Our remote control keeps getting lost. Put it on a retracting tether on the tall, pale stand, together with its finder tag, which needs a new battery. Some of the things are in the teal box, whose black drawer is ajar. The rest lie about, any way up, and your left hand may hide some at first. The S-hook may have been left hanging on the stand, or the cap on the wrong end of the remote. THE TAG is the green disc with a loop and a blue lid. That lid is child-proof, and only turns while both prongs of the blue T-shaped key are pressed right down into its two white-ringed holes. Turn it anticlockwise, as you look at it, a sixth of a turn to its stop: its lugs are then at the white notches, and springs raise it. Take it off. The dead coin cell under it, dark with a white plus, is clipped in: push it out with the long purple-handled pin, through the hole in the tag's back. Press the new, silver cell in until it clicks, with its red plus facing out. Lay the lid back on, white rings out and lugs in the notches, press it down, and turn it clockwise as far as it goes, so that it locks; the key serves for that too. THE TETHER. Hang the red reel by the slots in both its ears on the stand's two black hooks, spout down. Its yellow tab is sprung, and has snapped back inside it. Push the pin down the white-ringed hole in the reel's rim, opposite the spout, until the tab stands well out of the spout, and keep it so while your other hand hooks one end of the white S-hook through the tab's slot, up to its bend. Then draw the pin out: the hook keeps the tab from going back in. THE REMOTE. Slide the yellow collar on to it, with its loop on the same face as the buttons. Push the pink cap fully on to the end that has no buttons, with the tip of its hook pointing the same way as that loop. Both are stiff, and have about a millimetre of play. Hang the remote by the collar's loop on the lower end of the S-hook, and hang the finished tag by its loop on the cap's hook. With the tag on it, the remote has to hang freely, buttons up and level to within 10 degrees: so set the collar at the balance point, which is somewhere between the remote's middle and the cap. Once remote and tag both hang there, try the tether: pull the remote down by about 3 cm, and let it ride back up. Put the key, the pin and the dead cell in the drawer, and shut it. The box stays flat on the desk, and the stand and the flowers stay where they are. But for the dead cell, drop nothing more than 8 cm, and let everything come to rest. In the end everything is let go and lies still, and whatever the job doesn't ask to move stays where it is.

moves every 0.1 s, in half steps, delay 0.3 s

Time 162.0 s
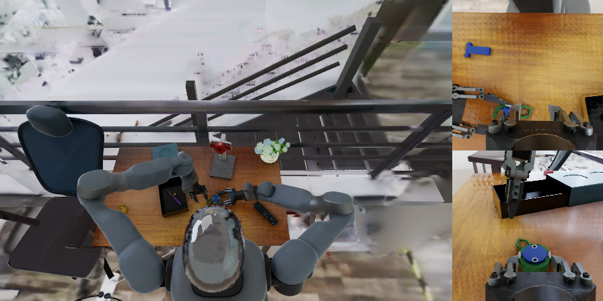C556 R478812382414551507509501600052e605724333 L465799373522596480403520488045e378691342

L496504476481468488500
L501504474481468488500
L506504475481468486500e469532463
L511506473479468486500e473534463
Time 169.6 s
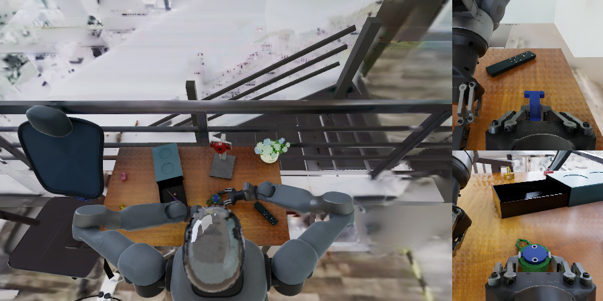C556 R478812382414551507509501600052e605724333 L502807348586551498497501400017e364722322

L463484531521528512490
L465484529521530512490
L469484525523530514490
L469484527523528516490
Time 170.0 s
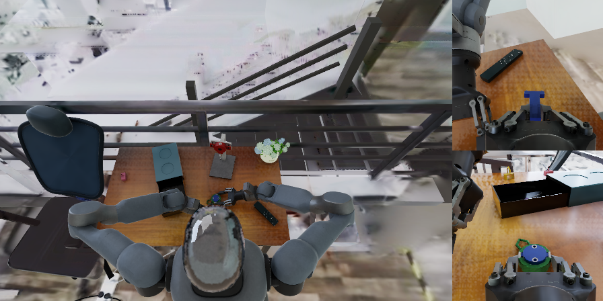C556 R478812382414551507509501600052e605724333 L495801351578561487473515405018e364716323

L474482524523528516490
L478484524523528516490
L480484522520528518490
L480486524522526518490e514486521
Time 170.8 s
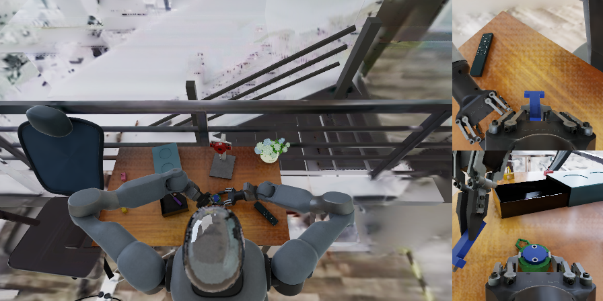C556 R478812382414551507509501600052e605724333 L483797360555581482435528430018e367706331

L486488519522524520490
L490488519524524520490
L490490519526524519490
L492490517526524519490e518488520
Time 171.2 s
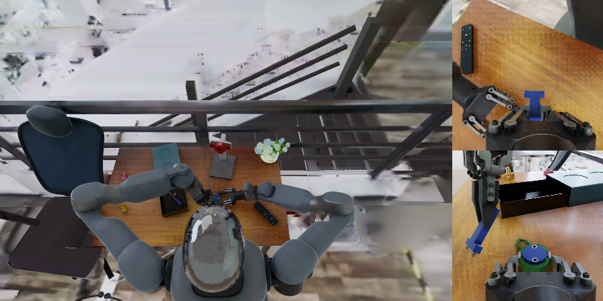C556 R478812382414551507509501600052e605724333 L479794366538592489418528449018e371702336

L494490518526522519490e520490520
L500488518526522519490
L498490518526522519490
L500490518527522517490
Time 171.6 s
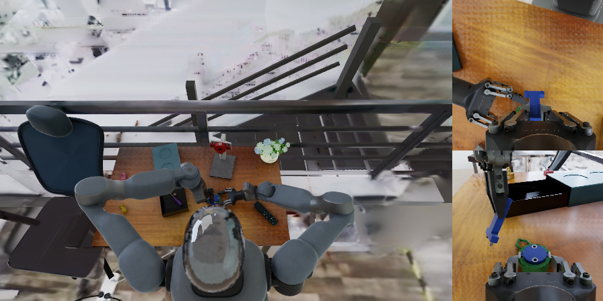C556 R478812382414551507509501600052e605724333 L477793371524597502408523468018e376698340

L504492517529522517490
L508492517530520517490
L511494515529520515490
L510494517529520515490
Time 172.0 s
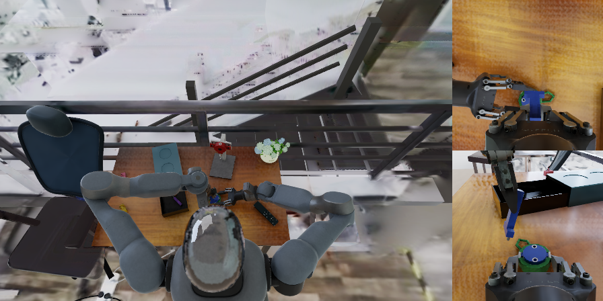C556 R478812382414551507509501600052e605724333 L477791376513597520402516486018e381694345

L510500519529520515490
L510506517529520515490
L503506506517512510490
L502512496504504504490e523482510
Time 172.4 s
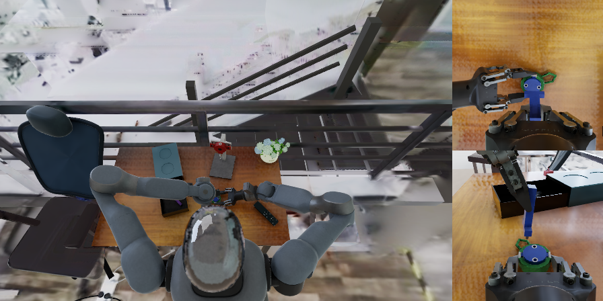C556 R478812382414551507509501600052e605724333 L479789381507592540400506502018e388691350

L500514500e519482508
L498512504
L498510504
L500510502502502502490
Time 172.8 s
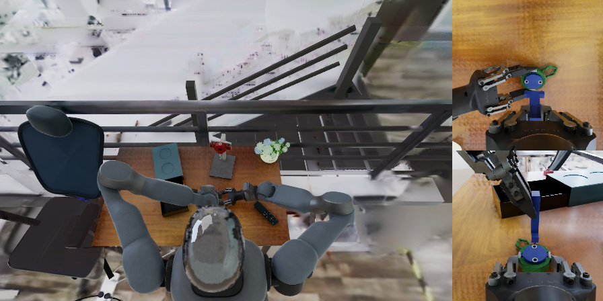C556 R478812382414551507509501600052e605724333 L480791382505588548400501509018e393690353

L500514502
L500514502
L500508502e510490505
Le510488503
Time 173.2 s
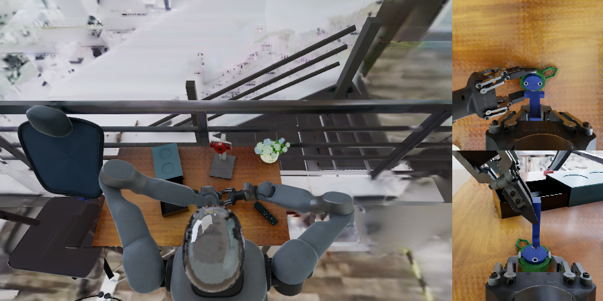C556 R478812382414551507509501600052e605724333 L480793382505587549400500510018e395689354

hold
hold
hold
hold
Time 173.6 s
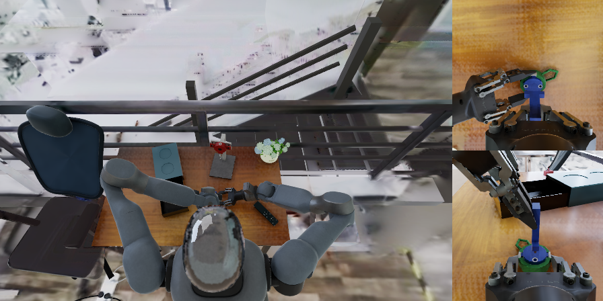C556 R478812382414551507509501600052e605724333 L480795382505587549400500510018e396689355

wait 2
L500506500
L500510498
L502512498500498498490
L502512496
L502510498
L500510498
L500506500
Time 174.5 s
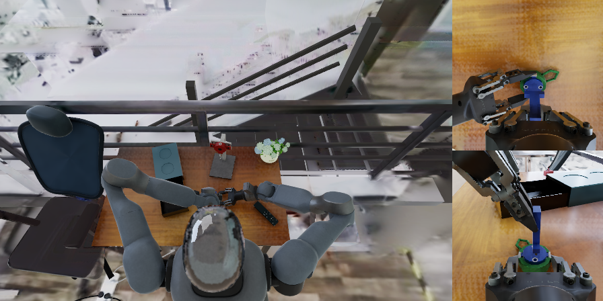C556 R478812382414551507509501600052e605724333 L480796382504587549400500509018e397689355

hold
hold
hold
hold
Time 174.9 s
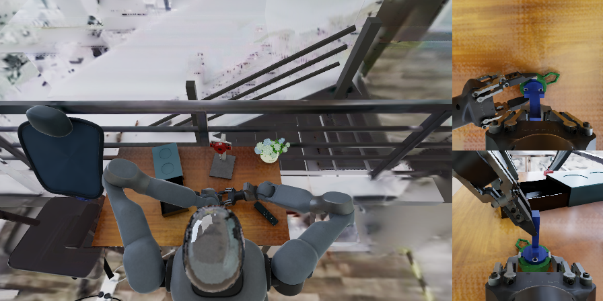C556 R478812382414551507509501600052e605724333 L480798382505587549400500509018e397690355

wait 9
L502500500
hold
L502502500
L500504500
L500506500
L500506500
L498504500
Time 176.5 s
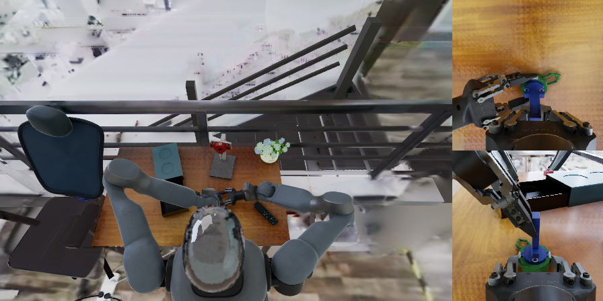C556 R478812382414551507509501600052e605724333 L481798382505587549400500509018e397690355

hold
hold
hold
L498506500
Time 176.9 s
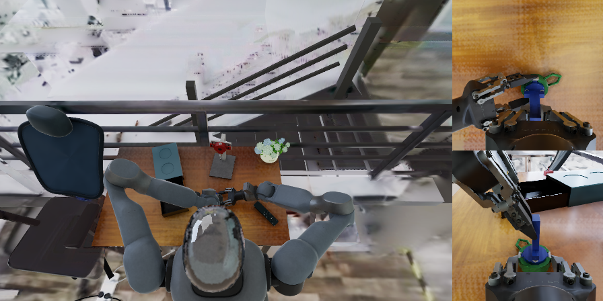C556 R478812382414551507509501600052e605724333 L481799382505587549400500509018e398691356

L500512500
L500514500
L500514500
L500510500
L500506500
L498504500
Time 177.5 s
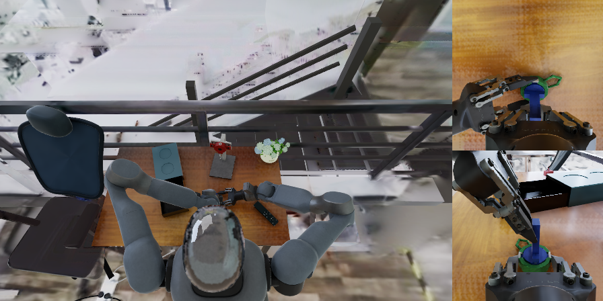C556 R478812382414551507509501600052e605724333 L481801382505587549400500509018e398692356

L498504498500516500490
L498504498500530500490
L496504496498534500490
L496504496498532500490
L496504496500532500490
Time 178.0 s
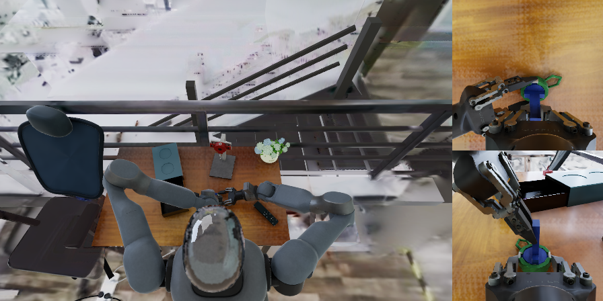C556 R478812382414551508509501600052e605724333 L481801383507587549401500513017e397692355

L494504495500532502490
L494504495498534502490
L494504497498534500490e466492475
L494504497498532500490e468496475
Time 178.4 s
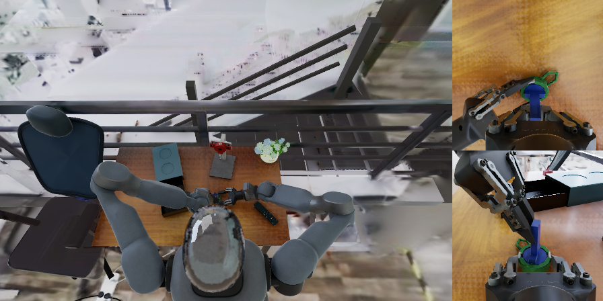C556 R478812382414551508509501600052e605724333 L481801382521586546408501540017e389687350

L494504497498532502490
L494504497500532502490
L494504497500532500490
L494504497498532500490
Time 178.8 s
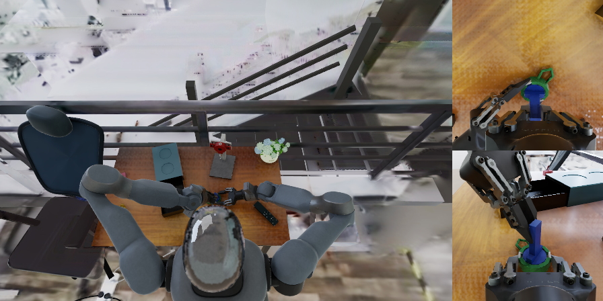C556 R478812382414551508509501600052e605724333 L481801382530586540420501559017e383685346

L492504497498530502490
L492504499498532502490
L494504499498532502490e491498491
L492504499500532502490e493500493
